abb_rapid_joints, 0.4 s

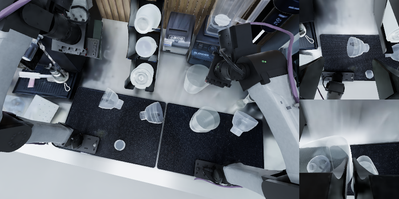R joints 26 87 88 -63 9 31, 307 -171 221, 47 5 -88, -9 -99 -11, 7. L joints -14 85 106 -85 -6 -13, 277 249 300, 45 -1 -89, 0 -100 1, 87. Camera 17 -15 740, 31 7 -95, 21 -98 0
T_ROB_R: MoveAbsJ [25.8,87.5,87.6,-63.2,9.2,30.7], vmax, fine, tool0;
T_ROB_R: g_MoveTo 7.5;
T_ROB_L: MoveAbsJ [-14.2,85.5,106.3,-84.5,-5.8,-13.2], vmax, fine, tool0;
T_ROB_L: g_MoveTo 87.0;

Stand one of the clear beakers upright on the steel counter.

T_ROB_R: MoveAbsJ [30.0,97.0,84.7,-51.8,17.4,42.7], vmax, fine, tool0;
T_ROB_R: g_MoveTo 0.0;
